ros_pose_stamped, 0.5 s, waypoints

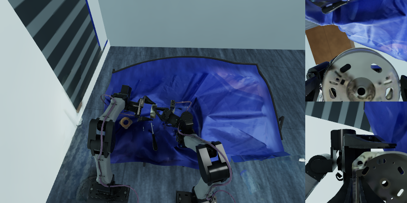R 395 25 247, 45 89 4, 23 -7 -97, 6. L 401 44 210, 2 -95 -32, 97 -6 25, 90. Camera -80 13 1011, 57 4 -82, 10 -100 2
right_pose: {position: {x: 0.3949, y: 0.0255, z: 0.2467}, orientation: {x: -0.688, y: 0.078, z: -0.252, w: 0.676}}
right_gripper: {position: 0.0059}
left_pose: {position: {x: 0.4010, y: 0.0443, z: 0.2100}, orientation: {x: 0.640, y: 0.500, z: -0.349, w: 0.468}}
left_gripper: {position: 0.0896}

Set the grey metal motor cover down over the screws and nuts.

right_pose: {position: {x: 0.3942, y: 0.0258, z: 0.2464}, orientation: {x: -0.688, y: 0.076, z: -0.250, w: 0.677}}
right_gripper: {position: 0.0000}
left_pose: {position: {x: 0.4018, y: 0.0445, z: 0.2100}, orientation: {x: 0.640, y: 0.500, z: -0.348, w: 0.468}}
left_gripper: {position: 0.0364}
